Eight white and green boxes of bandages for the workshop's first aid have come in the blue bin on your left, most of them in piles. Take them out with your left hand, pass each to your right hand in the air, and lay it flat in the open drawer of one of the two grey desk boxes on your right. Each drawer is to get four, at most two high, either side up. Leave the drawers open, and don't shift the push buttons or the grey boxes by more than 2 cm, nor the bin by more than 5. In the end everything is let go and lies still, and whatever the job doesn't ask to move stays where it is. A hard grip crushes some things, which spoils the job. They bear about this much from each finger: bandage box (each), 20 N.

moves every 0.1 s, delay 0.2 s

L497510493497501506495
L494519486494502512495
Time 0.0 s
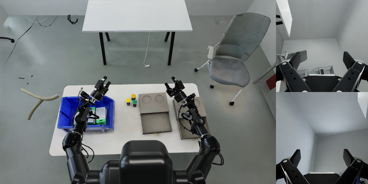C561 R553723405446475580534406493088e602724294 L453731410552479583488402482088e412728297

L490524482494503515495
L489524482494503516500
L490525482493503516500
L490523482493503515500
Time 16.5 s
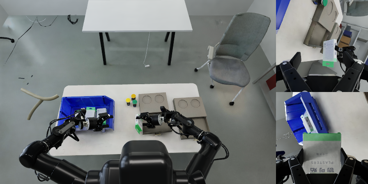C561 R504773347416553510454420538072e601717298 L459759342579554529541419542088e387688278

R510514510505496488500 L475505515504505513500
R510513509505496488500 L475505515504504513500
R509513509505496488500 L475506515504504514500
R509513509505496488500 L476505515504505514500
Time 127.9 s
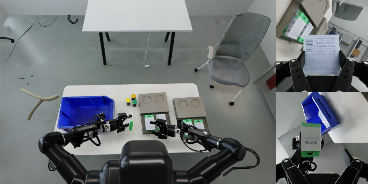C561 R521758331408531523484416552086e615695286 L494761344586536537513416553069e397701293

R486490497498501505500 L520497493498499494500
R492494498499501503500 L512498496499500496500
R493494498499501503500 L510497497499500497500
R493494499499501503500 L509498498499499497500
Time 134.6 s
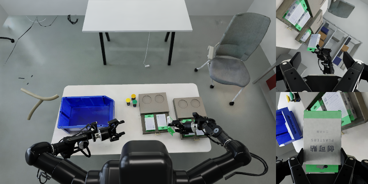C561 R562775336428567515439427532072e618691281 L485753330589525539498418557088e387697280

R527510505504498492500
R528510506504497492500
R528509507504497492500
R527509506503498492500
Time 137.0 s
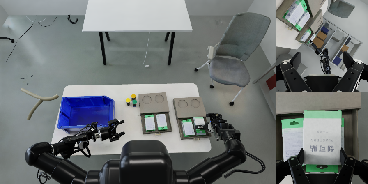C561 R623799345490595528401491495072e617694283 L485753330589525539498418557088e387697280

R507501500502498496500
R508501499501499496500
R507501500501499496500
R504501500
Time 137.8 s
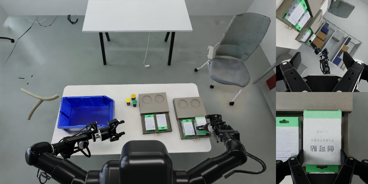C561 R628800345497595531400500492072e617695282 L485753330589525539498418557088e387697280

R501508499
R502515499
R500515498
R499513499
R499511500
R499511500
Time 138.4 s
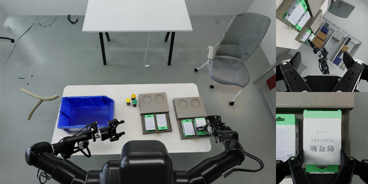C561 R628805345498595531400500492072e617697283 L485753330589525539498418557088e387697280

R499509500
R499508500
R499508501
R499508501
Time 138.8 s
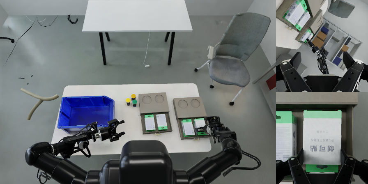C561 R628808345498595531400500492072e616700285 L485753330589525539498418557088e387697280

R499506500
R499503500500500501514
R499501500500500501509
R499500501500500500505
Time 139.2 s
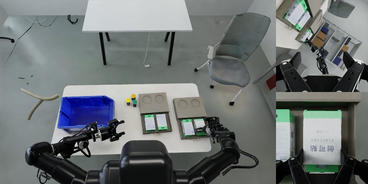C561 R629811345497595531400500492073e615702286 L485753330589525539498418557088e387697280

hold
R498500501
R498500501
hold
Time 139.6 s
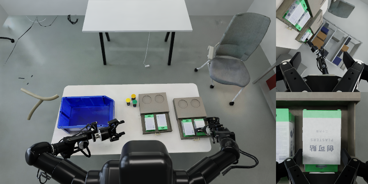C561 R629811345498595531400500492081e615702286 L485753330589525539498418557088e387697280

R499483501
R499467501
R500457502505500500500
R498457502508500500500
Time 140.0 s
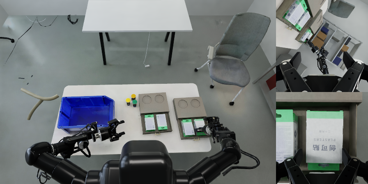C561 R627807344497595530400499491081e616699284 L485753330589525539498418557088e387697280

R495458500509501500500
R493457502510501500500
R492457501511500500500
R493457501511500500500
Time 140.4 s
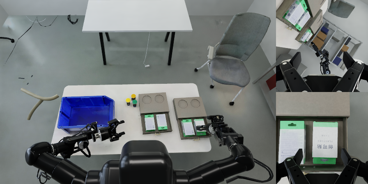C561 R626791345497592539400500491081e620689274 L485753330589525539498418557088e387697280

R497474501507500500500
R500490501
hold
hold
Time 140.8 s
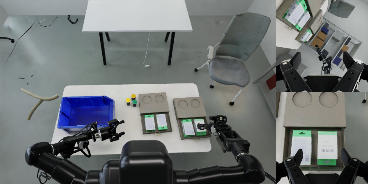C561 R623779345496587549400501491081e622684263 L485753330589525539498418557088e387697280

hold
hold
hold
hold
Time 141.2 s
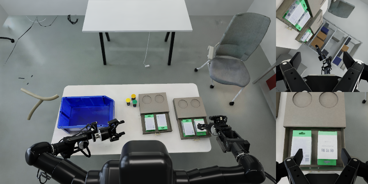C561 R623779345497587550400501491081e622683263 L485753330589525539498418557088e387697280

hold
hold
hold
hold
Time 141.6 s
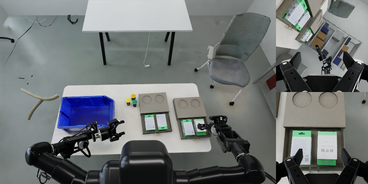C561 R623778345497587550400501491081e622683263 L485753330589525539498418557088e387697280

hold
hold
hold
hold
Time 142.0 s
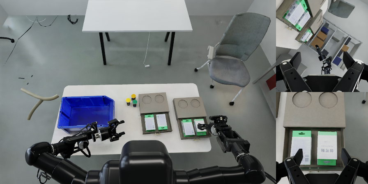C561 R623778345497587550400501491081e622683263 L485753330589525539498418557088e387697280

done
